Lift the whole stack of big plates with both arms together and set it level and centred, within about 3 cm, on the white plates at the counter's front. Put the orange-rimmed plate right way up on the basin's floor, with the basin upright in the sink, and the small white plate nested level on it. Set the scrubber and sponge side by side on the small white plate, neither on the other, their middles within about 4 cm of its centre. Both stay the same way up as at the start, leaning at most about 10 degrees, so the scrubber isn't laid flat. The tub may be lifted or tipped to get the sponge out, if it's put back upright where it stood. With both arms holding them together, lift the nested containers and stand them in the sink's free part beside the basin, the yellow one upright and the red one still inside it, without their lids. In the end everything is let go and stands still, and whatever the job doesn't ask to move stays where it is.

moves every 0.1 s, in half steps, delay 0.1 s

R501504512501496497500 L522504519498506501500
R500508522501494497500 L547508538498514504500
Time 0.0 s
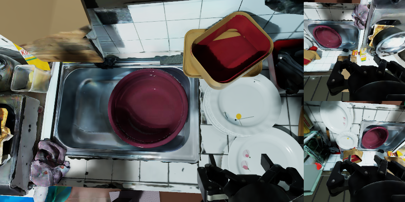C574 R527607250500587549400500499089e545565100 L379608252500587549400499502089e392566102

R500514543503488493491 L587516572496526505492
R501520562502482489491 L620520603494536506492
R501526574501478487487 L640522623492542506487
R503528580500478486495 L649524636490544507494
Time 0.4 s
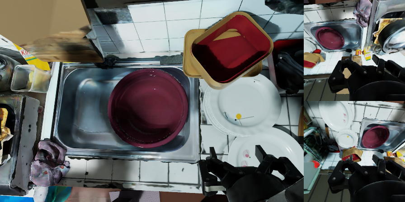C574 R527609254499586551400502495079e545562103 L390610259502587548401495513080e389560108

R503528583500478486490 L648526641490544507490
R501524584500478486494 L649526643490544507495
R501520584501476487489 L651526642490544507490
R500520582501476487493 L651526639492544506494
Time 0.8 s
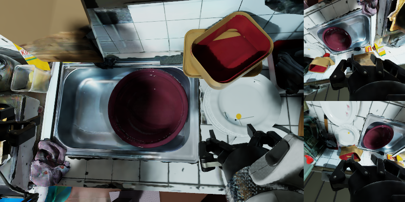C574 R527614264500585552401509485069e545554112 L411614275508590544406491534069e385546130

R500520582501478487491 L655526634492540506492
R498522579501480487500 L659528629493538504500
R496524577501482490495 L665528620495532503495
R498526576501484490500 L670528613497528502500
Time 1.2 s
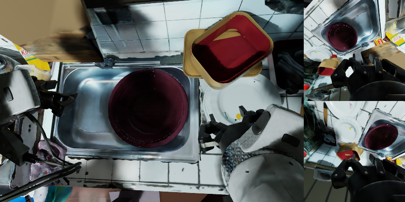C574 R527618274499585553404515475059e544546125 L435619293512592537416489554060e391539157

R500526575502486492500 L674530605497526502500
R500528572502486492500 L673530600497524502500
R502530571502486492500 L675530599498522501500
R502530571502488492500 L672530599498520504500
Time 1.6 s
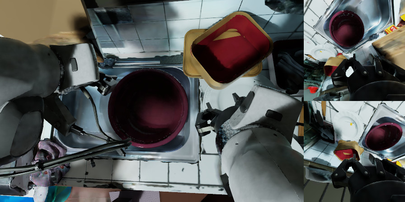C574 R526623281499585553406517470057e544542134 L457624303515593534423489563057e398539176

R502530571502488492495 L670532598498520504495
R502532571502488492495 L670532595496518505495
R504532570502488492494 L670532595494518506495
R505532572502488492500 L670532595494518506500
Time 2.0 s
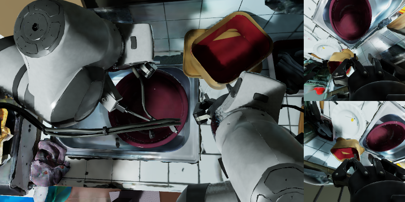C574 R525628288498584554408520466052e543539145 L482629315518593531431489572052e409546195

R505532572503488491500 L671530597496518508500
R505532572503488491500 L671532597497518507500
R505528564502488492500 L648526588497514507500
R504522555502490492500 L626522579498512504500
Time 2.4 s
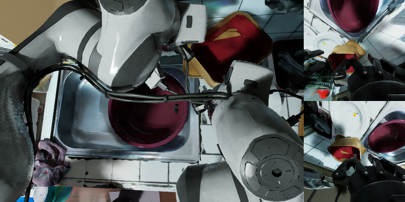C574 R525634295498584554410523462051e543538155 L505634325518594527439489579052e421560211

R503510544503492493500 L580510562499506503500
R505500533504494495500 L543500546
R504494524502496496500 L517492529
R505492518 L505488518
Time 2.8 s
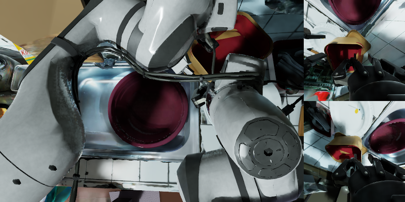C574 R524637299498584554412524459051e542538161 L518638332519595525441490580052e431576221

R506492516 L503486508
R506494516 L503488505
R504496514 L506490501
R502498511 L504496499
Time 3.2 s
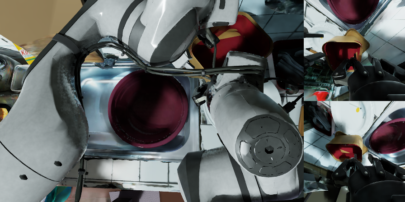C574 R525636301498584554412525459051e542538162 L518636333518595526442489581052e432579222

R501500504
hold
hold
hold
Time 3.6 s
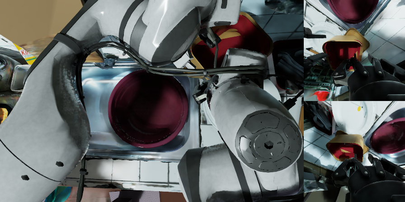C574 R525636302499584554413526458051e542538163 L519636334518595526442489581052e432579222

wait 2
R496522501500502500500 L501524502500504500500
R491546504500504500500 L503548505500506500500
R489564509501506502500 L506566508
R490576514501506504500 L508574512
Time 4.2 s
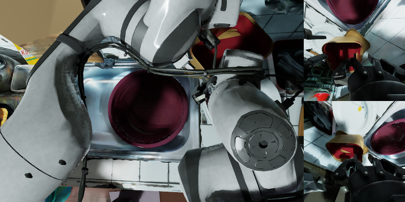C574 R525638302500584554414527458051e542538165 L518639333517595525444489582052e433580223

R493578514501506504500 L510574515
R496576515501506504500 L510570515
R495554513502506506460 L507548514504500495460
R495530513500506507460 L505528511504500495460
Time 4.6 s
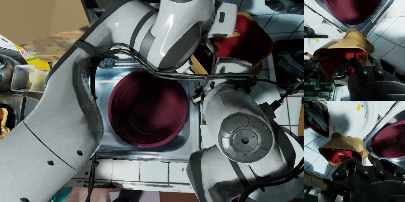C574 R525651304501584554414528458048e541539174 L520652334517596524445489583049e434585225

R492512510500506507460 L503510508505500497460
R492502506501504504461 L500500507505500497462
R491500501501504504470 L499498506505500497472
R492502498501504504480 L501498504503500498482
